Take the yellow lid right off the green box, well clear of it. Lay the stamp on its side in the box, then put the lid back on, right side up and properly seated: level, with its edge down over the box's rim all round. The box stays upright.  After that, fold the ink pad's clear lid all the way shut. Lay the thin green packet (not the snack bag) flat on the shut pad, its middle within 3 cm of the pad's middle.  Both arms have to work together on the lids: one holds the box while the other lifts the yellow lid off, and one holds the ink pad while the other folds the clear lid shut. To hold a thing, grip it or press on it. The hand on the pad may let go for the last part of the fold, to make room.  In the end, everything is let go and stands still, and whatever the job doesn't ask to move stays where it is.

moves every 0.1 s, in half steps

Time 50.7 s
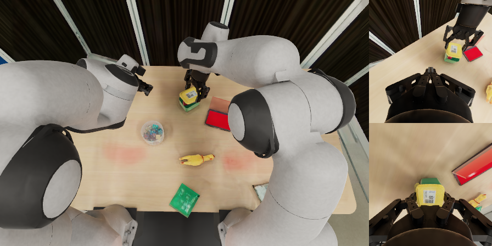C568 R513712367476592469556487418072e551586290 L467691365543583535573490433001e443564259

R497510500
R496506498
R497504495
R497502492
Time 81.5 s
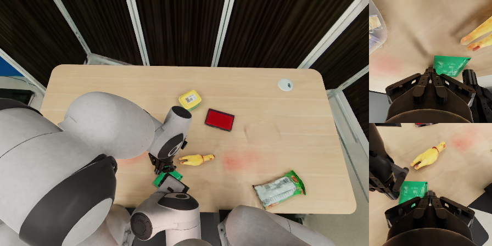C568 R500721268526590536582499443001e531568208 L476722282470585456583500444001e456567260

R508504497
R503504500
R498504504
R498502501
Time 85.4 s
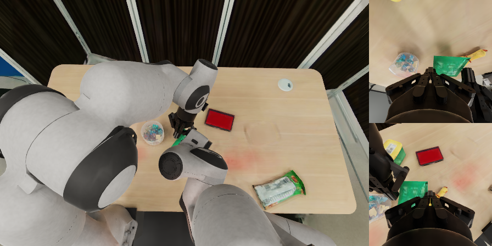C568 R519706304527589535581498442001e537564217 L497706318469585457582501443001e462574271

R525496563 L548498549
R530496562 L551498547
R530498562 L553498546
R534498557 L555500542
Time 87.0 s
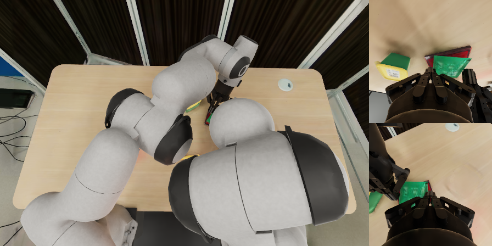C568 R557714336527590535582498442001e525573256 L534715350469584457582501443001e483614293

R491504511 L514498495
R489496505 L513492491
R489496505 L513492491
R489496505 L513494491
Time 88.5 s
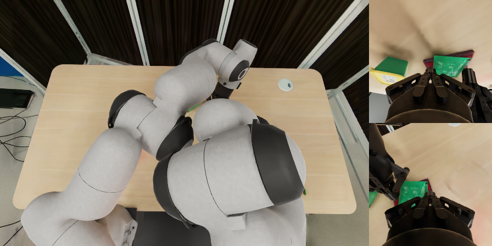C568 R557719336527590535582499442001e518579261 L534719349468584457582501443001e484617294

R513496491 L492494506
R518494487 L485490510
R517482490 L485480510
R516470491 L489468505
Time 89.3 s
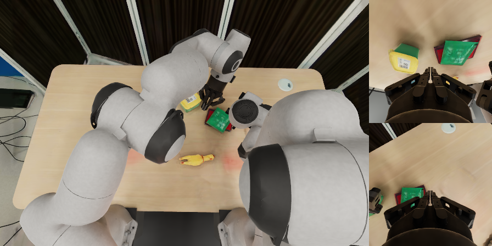C568 R564707337521593530581500442009e554564252 L524706350469584456582501443009e478604292

R523432508481500511540e808504407 L456428487500502497540
R525428514484500509540e741530413 L469446488499500498540
R523450511492500506540e638528443 L490484493500500500540
R507482500497500502540 L501498494500500500540
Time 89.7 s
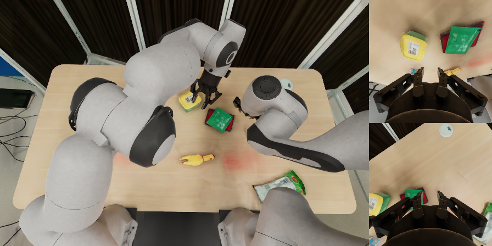C568 R569697339515596522581501442046e594567239 L518697349469584456582500442044e474595288

R491510494499498496540 L505500497500500500540
R493504500500500497534 L503498498500500500536
R501498502500500500525 L502498499500500500527
R504500499498500501516 L503498498499500498519
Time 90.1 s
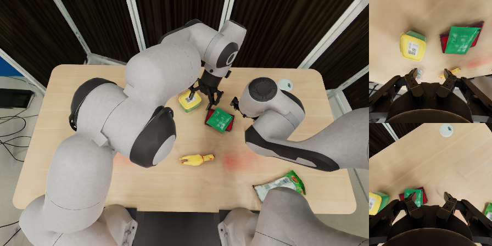C568 R568697338517596522581499442079e591566240 L519697349469584456582500442075e474595288

R499502498498500501506 L502498499499500498510
hold
hold
hold
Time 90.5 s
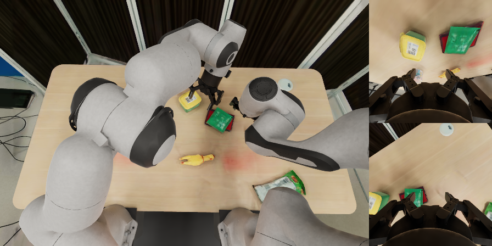C568 R568697338516596522581500442085e592566240 L519697348469584456582500442085e474595288

hold
hold
hold
hold
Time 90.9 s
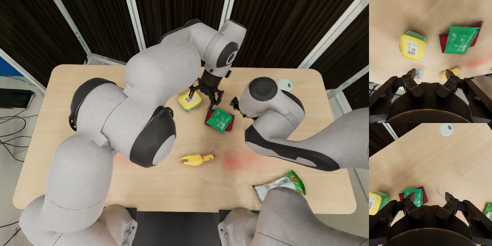C568 R568697338516596522581499442085e591566241 L519697348469584456582500442085e474595288

hold
hold
hold
hold
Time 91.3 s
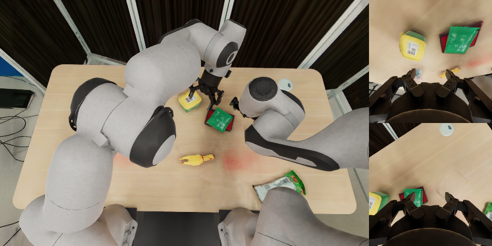C568 R568697338516596522581499442085e591566241 L519697348469584456582500442085e474595288

hold
hold
hold
hold
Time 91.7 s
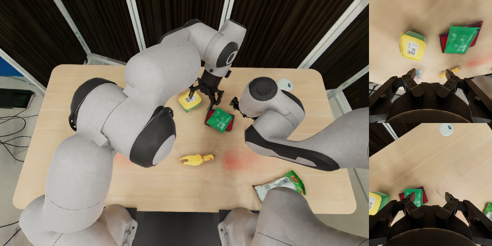C568 R568697338516596522581499442085e591566241 L519697348469584456582500442085e474595288

done
